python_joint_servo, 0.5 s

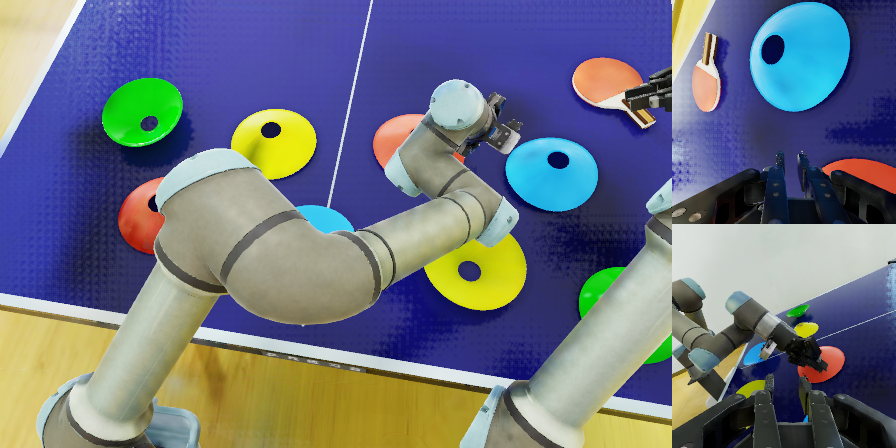R joints 48 -43 44 -29 -48 47, 635 -453 267, -4 94 -33, 89 -12 -44, 31. L joints 42 -43 75 -158 -85 -96, 703 -246 91, 45 -37 -81, -62 53 -58, 17. Camera -3 24 1023, 47 3 -88, 1 -100 -3
right.servo_j([0.836, -0.745, 0.769, -0.498, -0.836, 0.825])
right.gripper.move(0.031)
left.servo_j([0.726, -0.750, 1.304, -2.756, -1.477, -1.670])
left.gripper.move(0.017)

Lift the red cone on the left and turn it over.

right.gripper.move(0.030)
left.servo_j([0.874, -0.854, 1.486, -2.811, -1.572, -1.556])
left.gripper.move(0.018)
